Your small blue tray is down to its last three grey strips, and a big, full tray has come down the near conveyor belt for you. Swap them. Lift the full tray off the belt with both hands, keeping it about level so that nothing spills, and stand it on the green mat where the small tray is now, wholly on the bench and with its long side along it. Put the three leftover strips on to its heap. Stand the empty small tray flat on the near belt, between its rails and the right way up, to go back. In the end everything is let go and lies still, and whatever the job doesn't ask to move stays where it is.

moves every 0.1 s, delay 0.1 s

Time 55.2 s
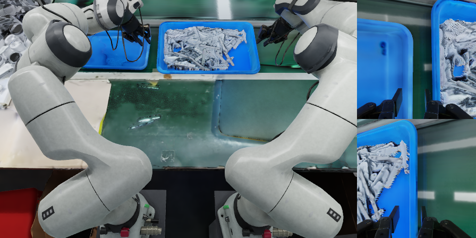C562 R592720468462590521592539499038e590614346 L461722470538592508592462496038e420618353

L516488502497498499500
L508487504
L504486504
L503485504
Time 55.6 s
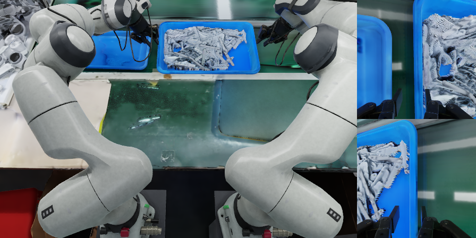C562 R592720468462590521592539499038e590614346 L467723470541591506591460497038e422620354

L501485504
L499484504
L498485504
L497485504
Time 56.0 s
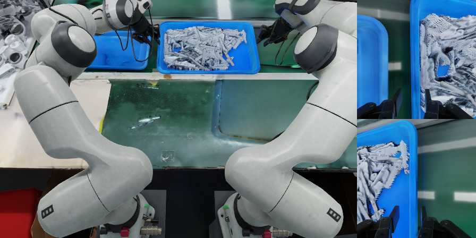C562 R592720468462590521592539499038e590614346 L468723470541591506591459498038e422620354

L497485503
L497485503
L497486503
L497490501
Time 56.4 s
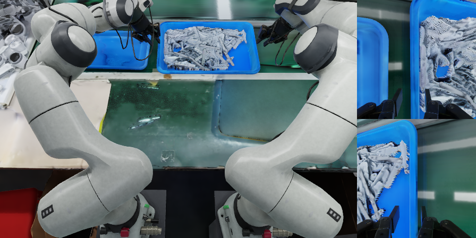C562 R592720468462590521592539499038e590614346 L468721470539592506592461498038e422620354

L497495499
L497499498
L499501497
L501501497
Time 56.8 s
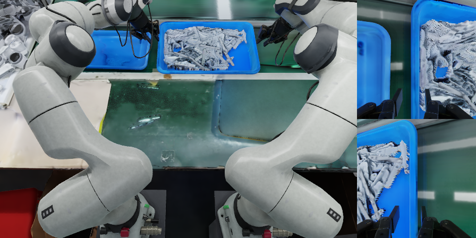C562 R592720468462590521592539499038e590614346 L467719471539592507592461499038e422620354

L502501498
L502501498
L502501498
L502501498
L501501498
hold
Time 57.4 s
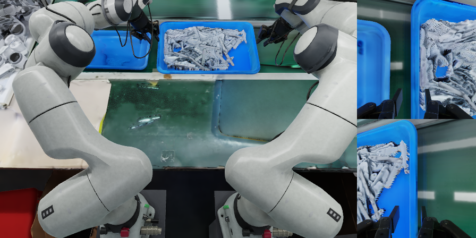C562 R592720468462590521592539499038e590614346 L467719471539592506592461499038e422620354

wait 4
R500502505501501500500 L500502505
R499504510503501500500 L502504509502500500500
R497511516505502500500 L506513513503500500500
R495518522507502500500 L509521517504499500500
R495517519506502500500 L509521516503499500500
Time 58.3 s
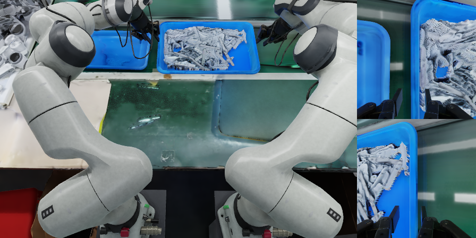C562 R591721470462590524592539498038e590615347 L468720471539592508592461498038e422621354

R494520517504501500500 L510524514
R494519514503501500500 L508523514e508528509
R495517513 L507521514e508528509
R497512511 L506515514
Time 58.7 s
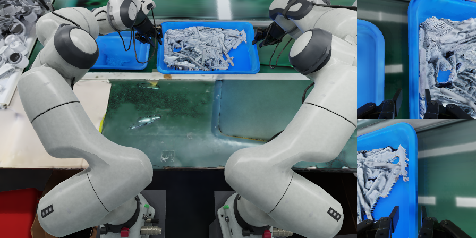C562 R589727473462589526592540498038e589620349 L471727472538592508593462497038e423625355

R498510509 L506513513
R499508509 L504512512
R500508508 L505511512
R499509508 L506511512
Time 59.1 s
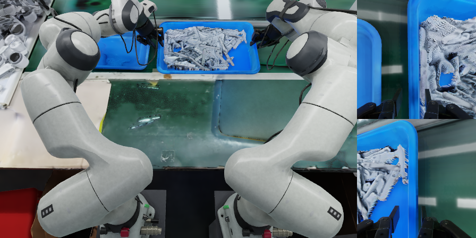C562 R588730474462589526592540498038e589622350 L472730473539592508592461498038e423628356

R499510508 L506512512
R499511508 L506513512e507522506
R500509507 L504512511e506521505
R502507506 L504509510
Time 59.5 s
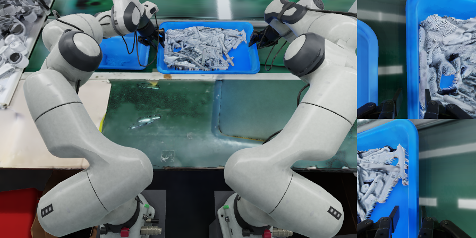C562 R586732475461588526591541498038e588624351 L473732474538592509592462497038e424630357

R503504505 L502506508
R504502505 L499504507
R504501504 L499503507
R503502504 L500503506
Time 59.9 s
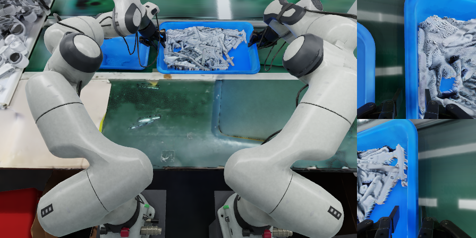C562 R586733475461588526591541498038e588625351 L474733474538592509592462498038e424632357

R502502503 L500503505
R501503502501500498462 L501504503499500499462
R501502501501499499462 L502503502499500500462
R501501500500499500462 L502501501500501500463
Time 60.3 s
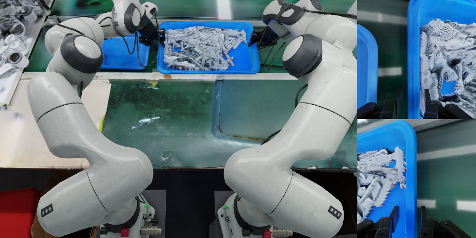C562 R587733476463589528592539498031e588626351 L473734476539591510592461499029e424634358

R501500499500499500476 L502499500500501500478
R500499499500499500483 L500500500500501501483
R500499499500499500483 L500500500500501501483
R500499499500499500483 L500500500500501501483
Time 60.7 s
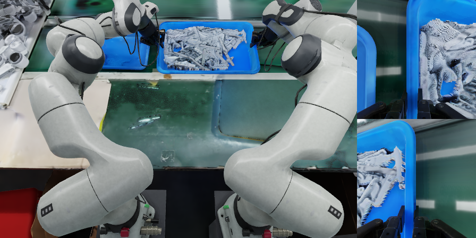C562 R587733476463589528592539499017e588626351 L474734476539591509592460499017e425635358

R500499499
R500499499
R500499499
R500499499
R500499499
R500499499
R500499499
R500499499
R500490499 L500491500
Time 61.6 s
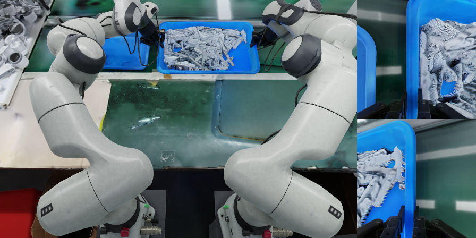C562 R587733476463589528592539499017e588626351 L474734476539592509592461499017e425635358

R500481499 L500482500
R499468500 L500469500
R499456500 L499456500
R495448492 L496448492
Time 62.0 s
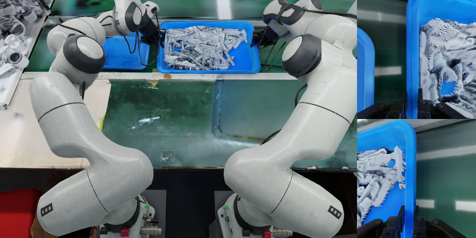C562 R588732477463589527592538499017e588625351 L474732476539592509592461498017e425634358

R492445484 L492445483e473459483
R486457467 L486455467e461454475
R481471452498502502490 L481468452
R480483449498503502490 L481479449
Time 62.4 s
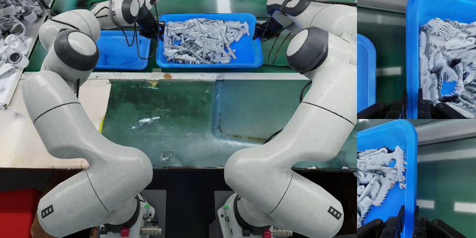C562 R587720475464589528593538501017e588616349 L473722475539592509592461498017e422628356

R480490444499503502490 L480485444
R481491443500503501490 L481487442
R483489447501503501490 L483487445
R483488445501503501490 L483486443
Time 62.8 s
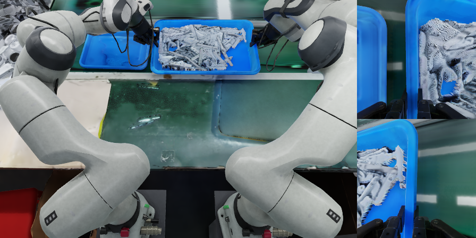C562 R581720463463589526592538500017e589605343 L468721463539592508592461497017e412620349

R483486444501503501490 L483486442
R484486447501503500490 L484486444
R484486445501503500490 L484486442
R484486444502503500490 L483487441
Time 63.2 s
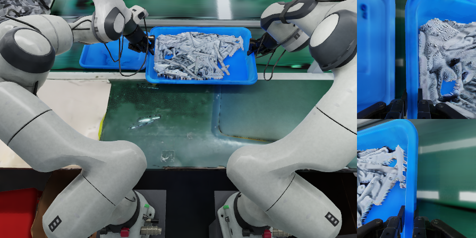C562 R577720450462589525592539500017e589596336 L464721451540592508592461497017e404613341

R485487447502503500490 L485488443
R485487446501503500490 L484489441e477468455
R485488444501503499490 L484490440e478469453
R486488448501503499490 L485490443
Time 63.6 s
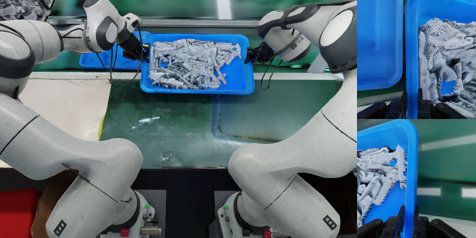C562 R572720438461588526592540501017e589589330 L459720439539592508592461496017e398607332

R486488447501504498490 L485491442
R486488445501504498490e480465468 L486492440
R488489447500504498490 L487492443
R488489445500504498490 L487492442
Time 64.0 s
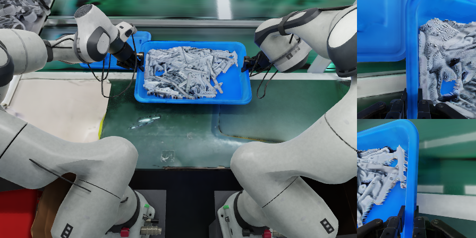C562 R567720426460588527591541502017e588583323 L454719426539592508592461497017e393603322

R487489444500504497490 L487493441
R489490446500504497490 L488494444
R489492444499504497490 L488495442
R489493443499504497490 L488496440
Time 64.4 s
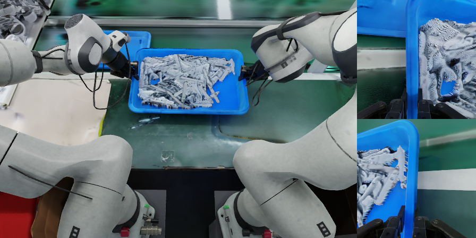C562 R562719413459587527591542502017e586577317 L449719414539592508592461497017e390598312

R490493446499504496490 L490496443
R491494445498504496490 L490497442
R491496444498504496490 L490497440
R492497444498504496490 L491498441
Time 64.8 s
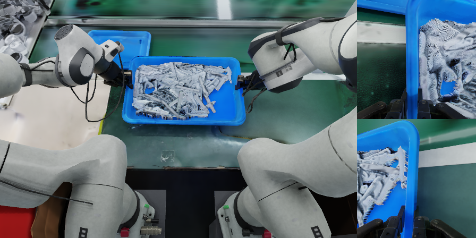C562 R557718401458586528590543502017e584573310 L444718402539591509592461497017e388594301

R493498445498503495490 L492499441
R494500446497503495490 L493501442
R496502449497503495490 L495501445
R499503458497503494490 L499501454
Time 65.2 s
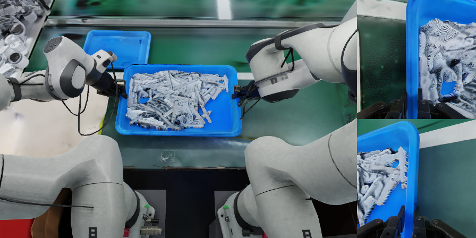C562 R552717389458586529590544502017e580569304 L439718390539591509592461497017e388591290

R502509465497503494490e476490493 L501506461
R504513471497503495490e488496500 L504510468
R506514476497504495490 L506511473
R507516482497503495490 L507513478
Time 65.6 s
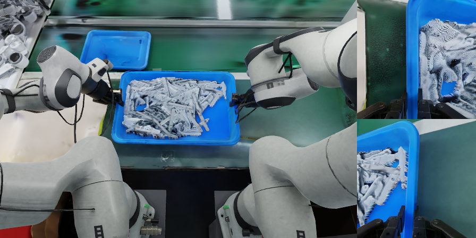C562 R550718381458586529590543502017e578567301 L437719383540591509592461497017e388590283

R506516487498503495490 L506513481
R506515490498503496490 L505511484
R506515491499504496490 L505510486
R506515492499504497490 L506510487
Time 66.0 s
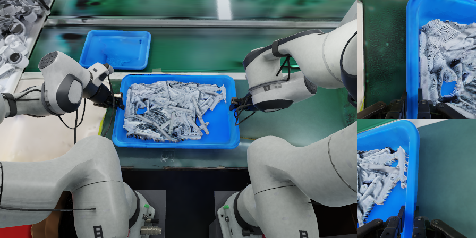C562 R550721379460587528591541502017e580569303 L437722381540591509592460497017e388591284

R506513493499504497490e515509509 L506509487
R506512494498504498490e511508509 L506509487
R506510495498503498490 L505507488
R505508496498503497490 L505506489
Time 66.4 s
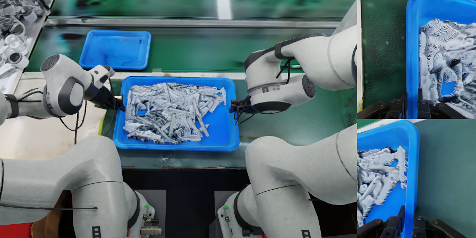C562 R550724378460587528591541501017e585571305 L437725380539591509592461496017e388591286

R505506496499503497490 L505504489
R505504496499503497490 L504503489
R505504496499503497490e501501502 L504502489
R505503495499504498490 L504501489
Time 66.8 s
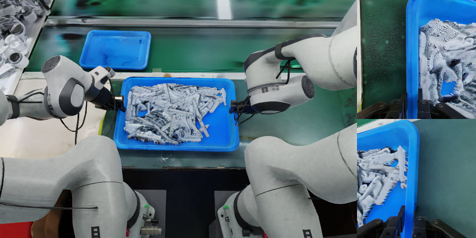C562 R550725379460587528591541502017e586573306 L437726380540591509592461496017e388591286

R505503495498504497490 L505501489
R505503496498503498490 L505501489
R504502496499503498490 L504501490
R503501497 L503500491
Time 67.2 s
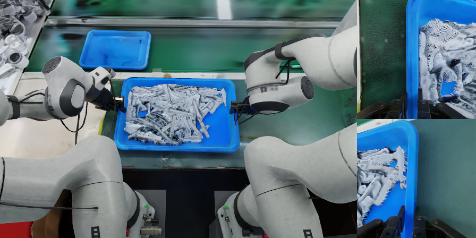C562 R551725378462588528592540500017e587573306 L438726380539591509592461497017e388591287

R501500498 L501500494
R499499499 L499499496
R498499499 L498499498
R498499499 L498499499
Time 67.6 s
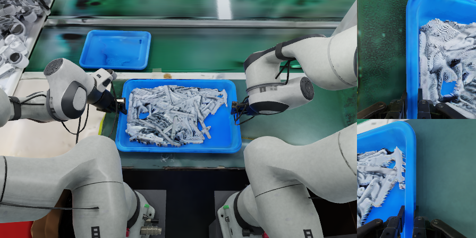C562 R552726378463589528592539498017e587573307 L439726378539592509592461498017e389589287

R498499499
hold
hold
hold
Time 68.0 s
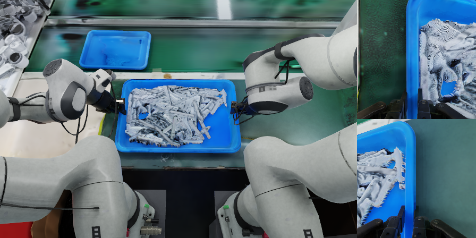C562 R552726378463589529592539498017e587573307 L438726377539592509592461499017e389589286

hold
hold
hold
hold
hold
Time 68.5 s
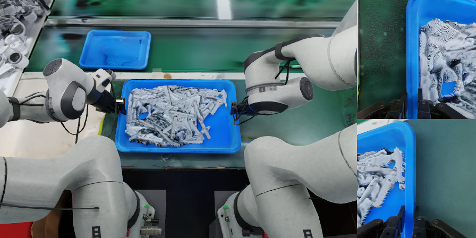C562 R552726377463589528592539498017e587573306 L439726377538592509592461498017e389589286

hold
hold
R499499501500499500529 L500499501500501499529
R499498501500499500529 L500498501500501499529
R499498501500499500529 L500498501500501499529
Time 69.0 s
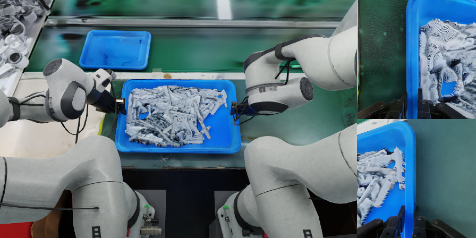C562 R552726377463589528592539498020e587573306 L438726377538592509592462498021e389589286

R500497501500499500522 L501499500500501499520
R506487496500500500510 L496490497500500499508
R512477492 L491481495
R519459490e301465477 L487462496
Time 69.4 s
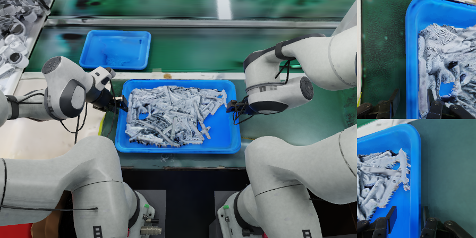C562 R550722379459586530590543500046e581570304 L437722379537592510593463498045e391588282

R525448485497500496500e266476469 L486448497
R522447486495499493500e266490472 L491448499
R521441495497498489500e284505469 L498454502500501497500
R518446503499499487500e325514468 L505472502500501496500
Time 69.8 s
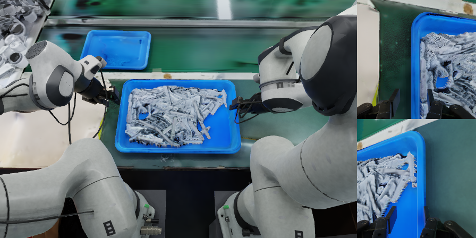C562 R552715375453584529587549498046e559564299 L432708379535593510594465499045e394585272

R513456508500500487500e375519469 L509487502500502494500
R506473506501501489500 L510496502500502494500
R503486502501502495500 L510499501500501493500
R502492500 L510499502500501493500
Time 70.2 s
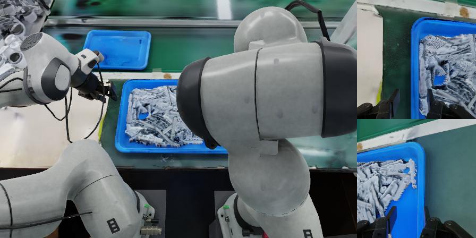C562 R556705377463589526592539500046e523566294 L431703379534594510594466498045e396583269

R501494501 L510499502500501493500
R500493503502502502500 L508499502500501494500
R499493504 L506500502500501496500
R497495503 L504500502
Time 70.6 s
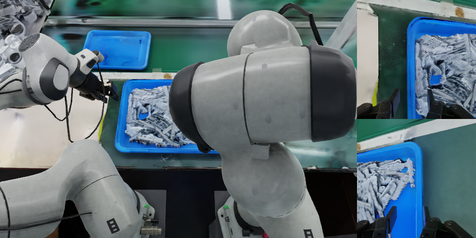C562 R557704376463589527592539498046e521567293 L433703379538592509593462498046e394585268

R496497502 L502500502
R497499501
L498501500
L497501499
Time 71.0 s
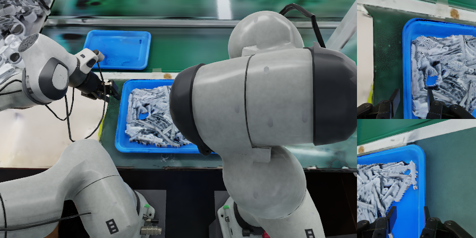C562 R556703377462588528592540499046e521567292 L434703380541591510591459497046e392587268

L497501499
R502500499 L497501499
R502500500 L497501499
L497501499
L497501498
L497501498
L497501499
L498501499
hold
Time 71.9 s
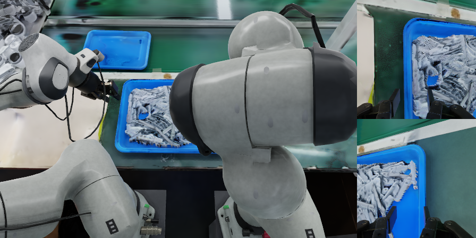C562 R555703377462588528592540499046e521567292 L434703380540591509592460497046e392587269

hold
hold
hold
hold
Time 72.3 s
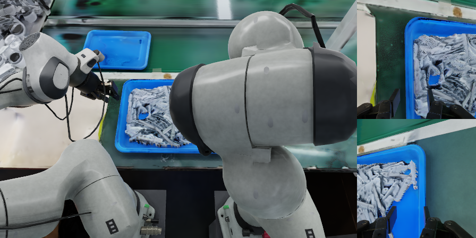C562 R556703377462588528592540499046e521567292 L433703379539592509592462497046e393586269

hold
hold
hold
hold
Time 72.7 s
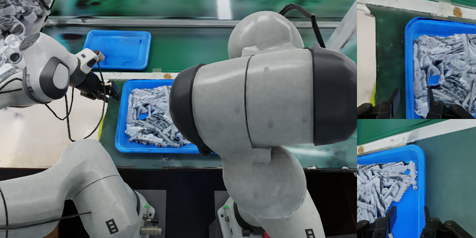C562 R556703377462588528592540499046e521567292 L433703379539592509592461497046e393586269

hold
hold
hold
hold
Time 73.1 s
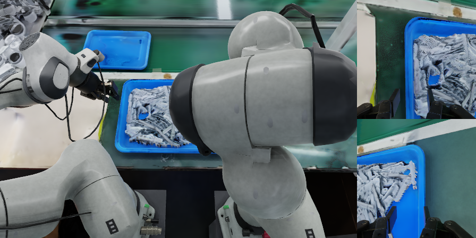C562 R556703377462588528592540499046e521567292 L433703379539592509592461497046e393586269

hold
hold
hold
hold
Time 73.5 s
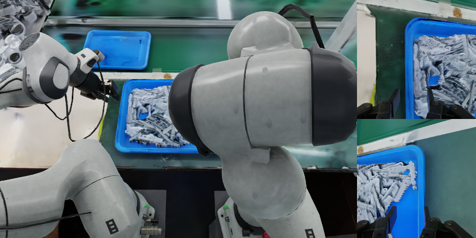C562 R556703377463588528592539499046e521567292 L433703380539592509592461497046e393586269

done
